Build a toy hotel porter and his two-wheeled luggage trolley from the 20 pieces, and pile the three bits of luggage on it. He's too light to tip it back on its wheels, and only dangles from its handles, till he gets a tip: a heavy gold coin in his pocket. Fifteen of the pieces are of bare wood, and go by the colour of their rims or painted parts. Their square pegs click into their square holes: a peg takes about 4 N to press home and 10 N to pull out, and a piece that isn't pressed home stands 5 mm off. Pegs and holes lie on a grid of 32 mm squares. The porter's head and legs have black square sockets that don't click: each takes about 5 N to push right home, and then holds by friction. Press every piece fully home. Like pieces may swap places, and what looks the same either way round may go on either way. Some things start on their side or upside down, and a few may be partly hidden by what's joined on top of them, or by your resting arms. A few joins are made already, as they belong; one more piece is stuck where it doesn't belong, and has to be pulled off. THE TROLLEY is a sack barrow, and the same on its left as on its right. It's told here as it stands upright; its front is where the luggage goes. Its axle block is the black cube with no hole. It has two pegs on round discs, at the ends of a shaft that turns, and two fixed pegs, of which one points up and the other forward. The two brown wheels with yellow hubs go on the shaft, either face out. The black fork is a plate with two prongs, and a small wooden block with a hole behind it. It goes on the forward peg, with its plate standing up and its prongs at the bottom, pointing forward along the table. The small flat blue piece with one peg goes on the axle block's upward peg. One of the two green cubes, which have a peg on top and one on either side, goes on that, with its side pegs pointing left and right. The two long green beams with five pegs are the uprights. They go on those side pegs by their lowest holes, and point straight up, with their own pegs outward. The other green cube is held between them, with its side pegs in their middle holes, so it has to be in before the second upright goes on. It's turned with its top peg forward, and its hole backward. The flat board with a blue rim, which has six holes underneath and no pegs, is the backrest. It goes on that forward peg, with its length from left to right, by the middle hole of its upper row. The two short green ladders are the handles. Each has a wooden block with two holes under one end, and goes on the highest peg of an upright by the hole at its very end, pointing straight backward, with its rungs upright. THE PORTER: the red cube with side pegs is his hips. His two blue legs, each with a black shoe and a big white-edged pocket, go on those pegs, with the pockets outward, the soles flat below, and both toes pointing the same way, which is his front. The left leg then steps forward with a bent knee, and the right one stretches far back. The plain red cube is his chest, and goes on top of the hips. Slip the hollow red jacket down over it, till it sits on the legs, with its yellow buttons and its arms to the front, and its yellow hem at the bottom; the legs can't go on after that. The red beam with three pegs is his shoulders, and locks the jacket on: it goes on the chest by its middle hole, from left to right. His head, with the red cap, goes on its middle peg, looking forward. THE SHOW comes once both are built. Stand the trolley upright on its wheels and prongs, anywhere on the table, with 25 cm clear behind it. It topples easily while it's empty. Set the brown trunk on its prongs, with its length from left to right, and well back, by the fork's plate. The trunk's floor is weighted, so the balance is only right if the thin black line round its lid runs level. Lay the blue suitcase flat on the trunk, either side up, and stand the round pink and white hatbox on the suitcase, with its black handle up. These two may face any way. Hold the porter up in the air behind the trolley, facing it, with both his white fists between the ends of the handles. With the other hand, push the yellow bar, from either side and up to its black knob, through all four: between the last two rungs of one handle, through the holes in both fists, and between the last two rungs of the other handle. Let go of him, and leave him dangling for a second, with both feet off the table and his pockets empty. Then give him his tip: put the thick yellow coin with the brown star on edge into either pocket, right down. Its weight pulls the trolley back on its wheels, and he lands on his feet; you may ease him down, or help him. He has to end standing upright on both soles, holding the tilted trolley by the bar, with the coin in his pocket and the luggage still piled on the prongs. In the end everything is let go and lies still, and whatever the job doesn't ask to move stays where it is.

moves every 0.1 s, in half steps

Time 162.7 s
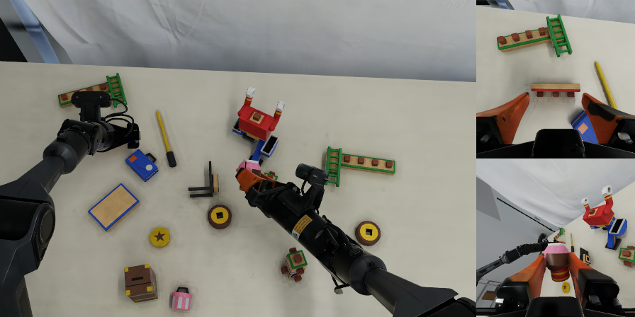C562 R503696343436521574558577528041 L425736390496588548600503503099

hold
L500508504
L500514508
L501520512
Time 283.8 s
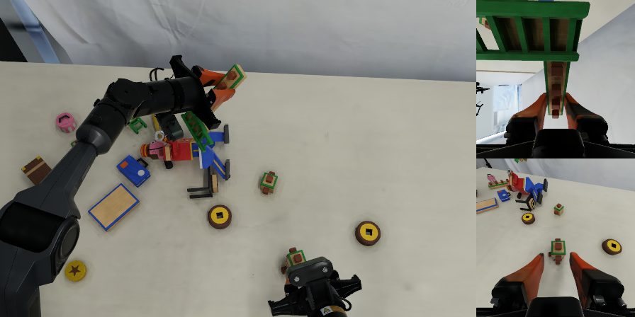C562 R530722305481567572595494531049 L493690390577544547454487588031

R508532494492498500500
R510532495492500498500
R508526494494500498500
R508522492494500496500
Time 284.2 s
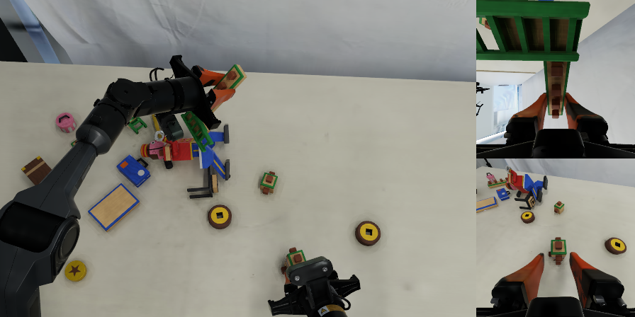C562 R529724305481568571595495531049 L493690390577544547454487588031

R510518491494500496500
R510516491494498496500
R510514491496498496500
R510514491496498496500
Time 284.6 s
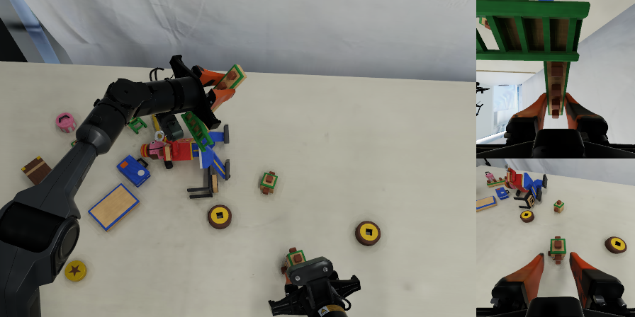C562 R530725305481568570595495531049 L493690390577544547454487588031

R508512492
R504510494
R502506496
hold
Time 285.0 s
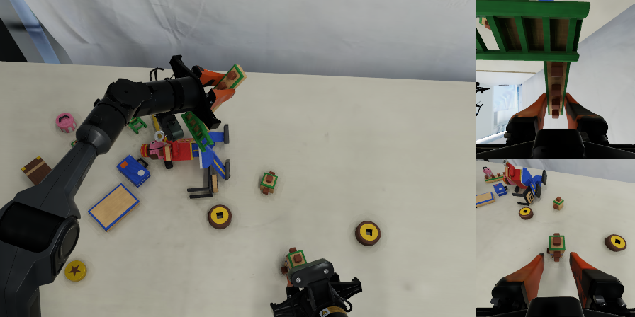C562 R531726304481570569595494531049 L493690390577544547454487588031

hold
hold
R499510510
R495518520
R492524528
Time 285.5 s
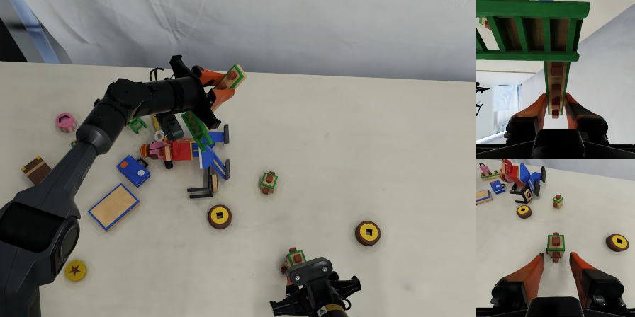C562 R531729305482571568595494531049 L493690390577544547454487588031

R490520529
R488514529
R488504531506502504500
R488494529506502504500
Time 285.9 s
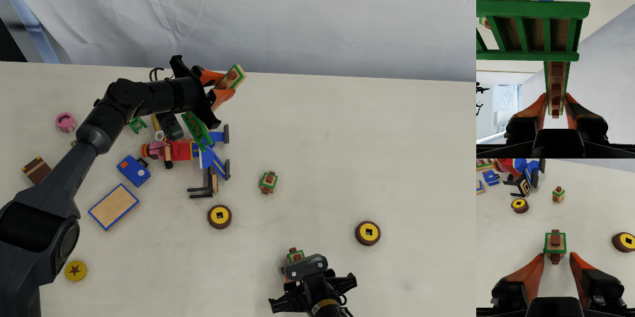C562 R530734307482573566594494532049 L493690390577544547454487588031

R487492527506502506500
R489494527508502506500
R487498527508502504500
R487494527508502504500
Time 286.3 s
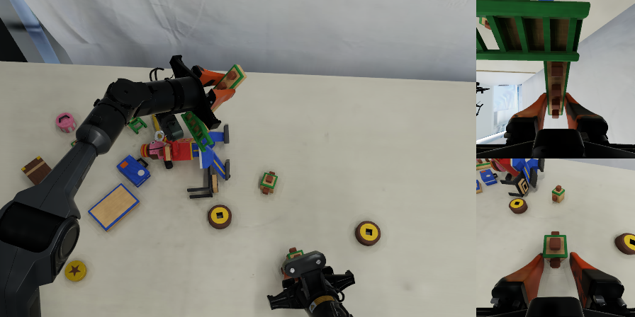C562 R530735309483573566595494532049 L493690390577544547454487588031

R487492527508502504500
R489490525508502506500
R491488521508502506500
R491486519508502504500
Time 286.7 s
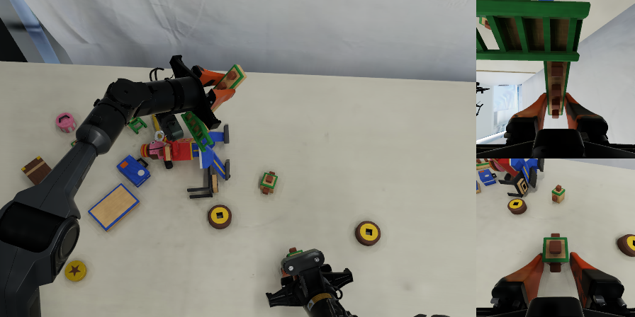C562 R530736310482573566595494532049 L493690390577544547454487588031

R491486517506500504460
R493486516506500504460
R493486516506502504465
R493488512506500504470
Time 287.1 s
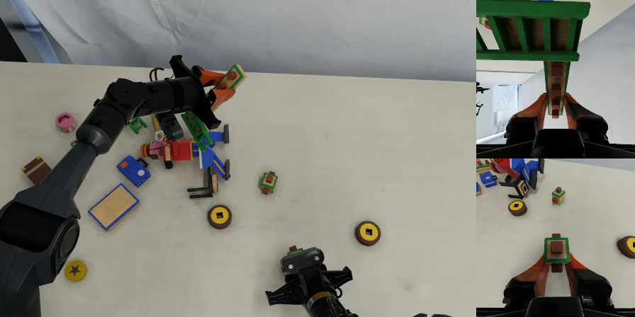C562 R529736311482572567595494532031 L493690390577544547454487588031

R495490510506500502470
R496494506504502502470
R498496504
hold
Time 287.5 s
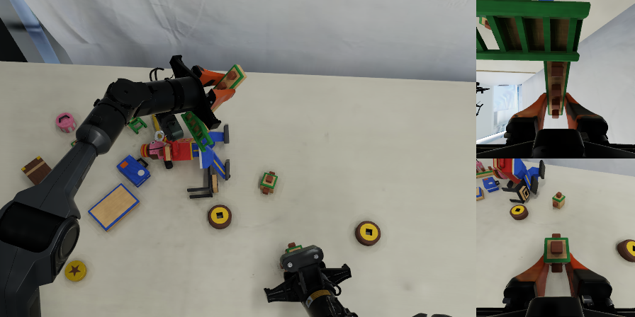C562 R529735312481570569595494531031 L493690390577544547454487588031

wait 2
R500480500 L492506502504500508490
R502462500 L484512503511502517490
R497442514508492494490 L474516503522502529490
R493436526515484489490 L466520506528502539490
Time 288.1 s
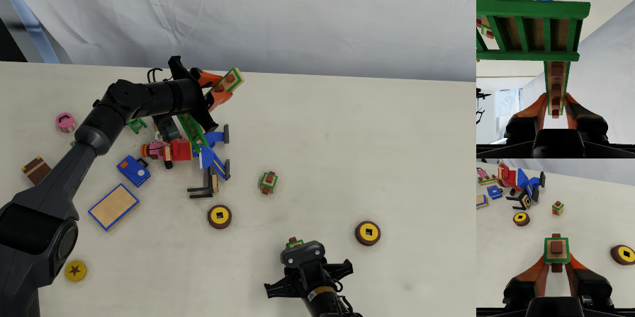C562 R528728314482568571595492532031 L491691389574548548456480588031

R490436541525476487490 L460520510534504542490
R487438549531472484490 L458518510534504544490
R481438551533470484490 L458514510536506544490
R477432553537468482490 L458510510537506546490
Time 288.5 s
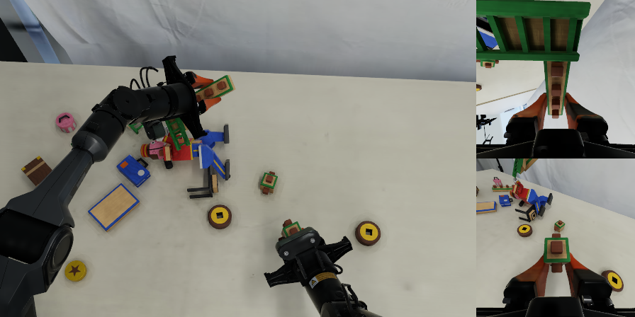C562 R527719322476558578588480542031 L485694390564555554467457584031

R475428551541468482490 L458506510537508546490
R476428547541468482490 L461504512537508546490
R474430539541466482490 L460500510536508544490
R474432535539466480490 L460496510536510544490
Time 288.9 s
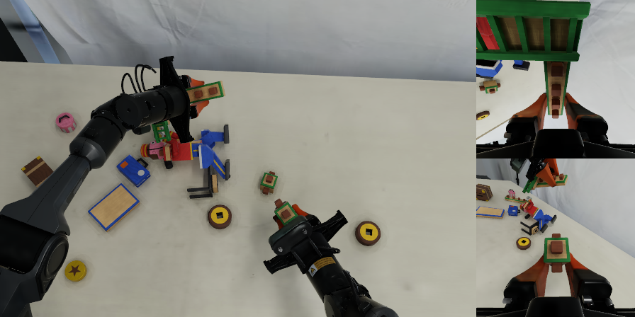C562 R523709330467544584577462551031 L479695390554559560483437576031

R472436530539466480490 L462492510536510544490
R473438525537466480490 L464490510537512546490
R473440519537466480490 L466488510539512546490
R473444515535466480490 L466484510539514546490
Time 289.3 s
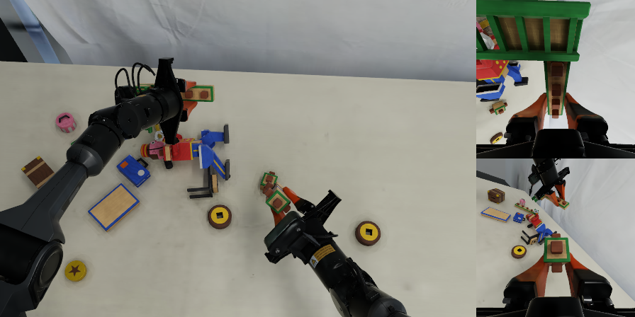C562 R519700335455532584562444554031 L474694390546559566504424565031

R472450509535466478490 L468482508538514544490
R472454505533466478490 L472478507538514544490
R474460501531464478490 L474476505539516546490
R476466497531464476490 L476474505537516546490
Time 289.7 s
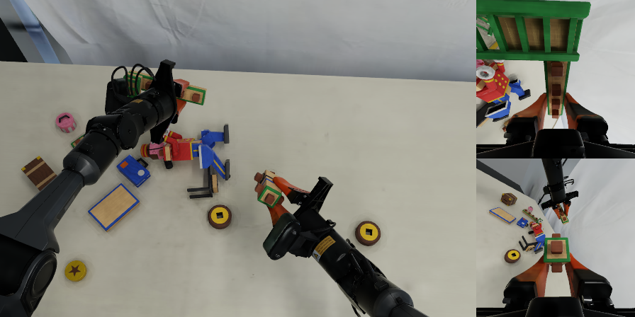C562 R515693336443523579544428553031 L470692390539557573526418550031

R477474491529464474490 L480470505536518544490
R479480487527464475490 L482468505538518544490
R485488483525464475490 L486468503538518544490
R487494479523464473490 L488468501538520544490
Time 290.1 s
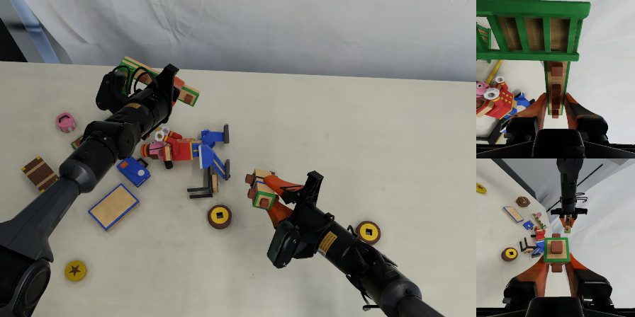C562 R512690335431521569523416548031 L467688389534553578549419533031

R483498479519466475490 L492466498538520544490
R479500483517468477490 L494464496538520544490
R468496494509480485490 L498462496538522542490
R458492504506490492490 L502462494538522542490
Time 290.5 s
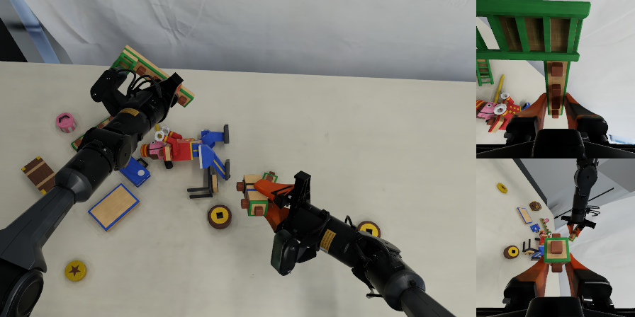C562 R507689333422523559506410543031 L465684388532547582568428514031

R470494508 L506462492538522542490
R486500507 L509462489538522542490
R500504508 L511462487538524542490
R504504508 L513462485538524540490
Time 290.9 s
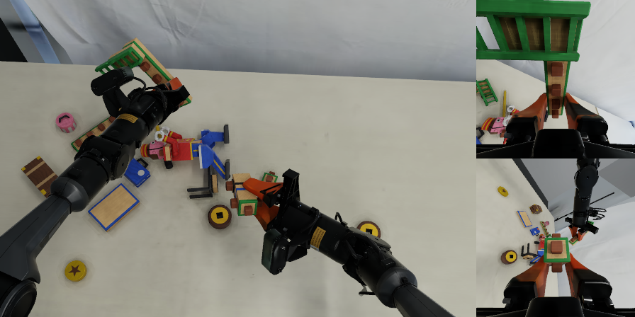C562 R504688333421523557505409542031 L466680385534540585582443494031

R504504508 L513462483538524538490
R506504506 L517464481538524540490
R504504506 L521466479538526540490
R502502504 L523466477538526540490
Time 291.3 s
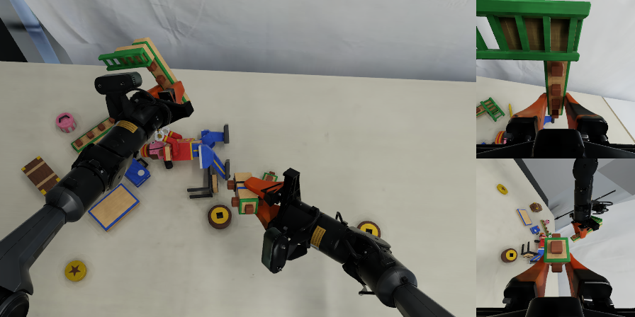C562 R505688334422524558504410543031 L468676382537533587590463476031

L525468473538528538490
L528468470538528538490
L530470466538528536490
L532472464538530536490
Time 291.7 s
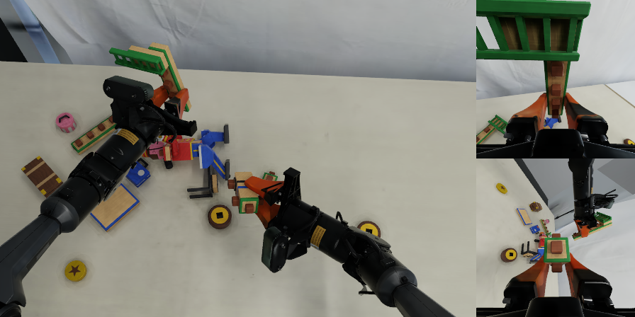C562 R505688334423524559504410543031 L471673377544527586590487458031

L532476460538530536490
L534478458538530536490
L536480454538532534490
L535482452538532532490
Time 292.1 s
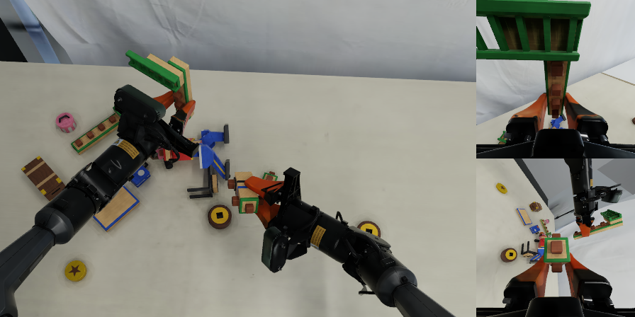C562 R505688334423524559504410543031 L476671370552521583582512445031

L537484450538532532490
L537488448536532532490
L537490444536534530490
L537492440536534530490
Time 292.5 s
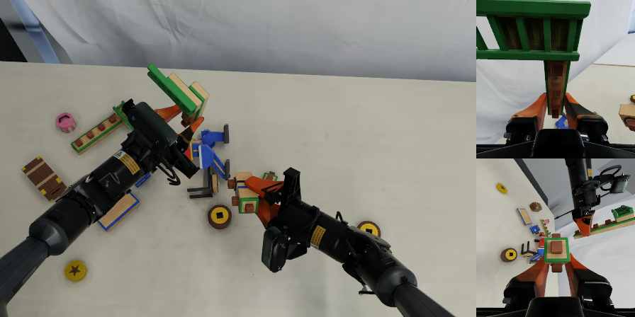C562 R505688334423524559504410543031 L480670362562518577568536436031

L537496436536536528490
L537498434536536528490
L536502430534536528490
L534506428534536528490
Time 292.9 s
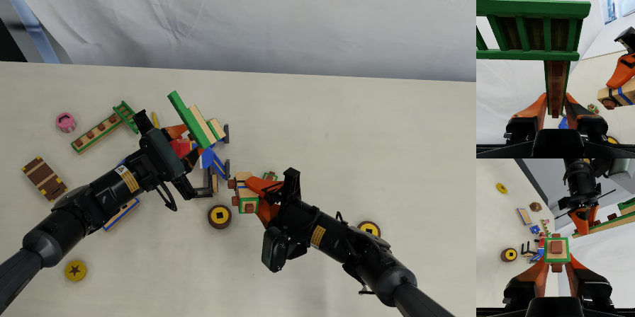C562 R505688334423524559504410543031 L485670352572516567549557434031

L532510426533536526490
L532512424533538526490
L530516420531540524490
L528518418531540524490
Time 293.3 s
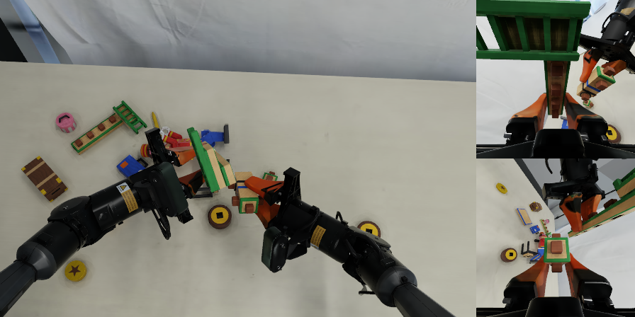C562 R505688334423524559504410543031 L489673340581518556526574438031

L523520415529540522490
L520520421527538521490
L515516439521530515490
L513516447517526511490
